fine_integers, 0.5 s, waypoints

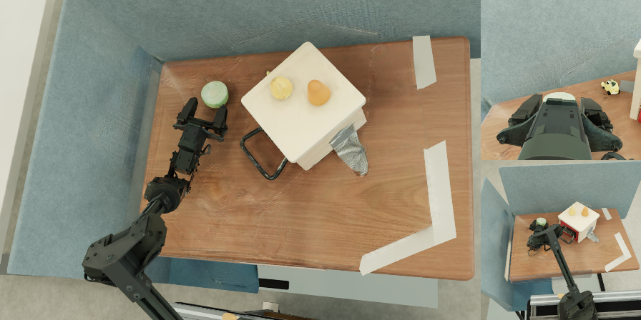R 435 145 45, 98 -11 -15, -14 -98 -16, 47. Camera 163 -243 784, 22 38 -90, 14 -92 -35
43547,14529,4464,-23328,3252,-20331,4730

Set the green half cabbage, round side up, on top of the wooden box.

45363,14917,2191,-23336,3032,-20175,4810
